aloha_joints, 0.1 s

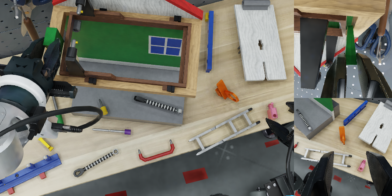R joints 23 -49 -5 -35 40 23 6, 205 -196 138, 73 32 -60, 39 -92 -1, 42. L joints -50 77 -18 -23 79 -40 -23, 351 135 297, 79 -37 -48, 38 92 -10, 14. Camera 116 59 791, 26 -6 -96, -24 -97 0
[-0.879, 1.347, -0.318, -0.396, 1.372, -0.703, -0.396, 0.17, 0.395, -0.862, -0.090, -0.604, 0.705, 0.404, 0.096, 0.52]

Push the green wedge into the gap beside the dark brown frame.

[-0.841, 1.322, -0.329, -0.402, 1.425, -0.676, -0.385, 0.00, 0.395, -0.862, -0.090, -0.604, 0.705, 0.404, 0.096, 0.53]
